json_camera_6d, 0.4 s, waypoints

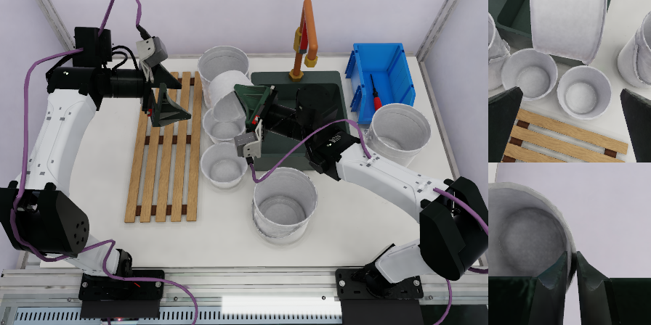R -13 -151 794, -91 -33 25, -5 -51 -86, 7. L -135 -138 807, 91 -7 41, 30 79 -53, 87. Camera 943, -1 -48 -88
{"right": {"position": [-0.013, -0.151, 0.794], "rotation": [-0.410, 0.797, -0.444, -0.053, -0.507, -0.861], "gripper": 0.007}, "left": {"position": [-0.135, -0.138, 0.807], "rotation": [0.287, -0.607, -0.741, 0.297, 0.792, -0.533], "gripper": 0.087}}

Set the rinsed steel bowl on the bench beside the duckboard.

{"right": {"position": [-0.028, -0.149, 0.786], "rotation": [-0.341, 0.798, -0.496, -0.067, -0.547, -0.834], "gripper": 0.000}, "left": {"position": [-0.134, -0.144, 0.809], "rotation": [0.294, -0.608, -0.738, 0.280, 0.793, -0.541], "gripper": 0.087}}
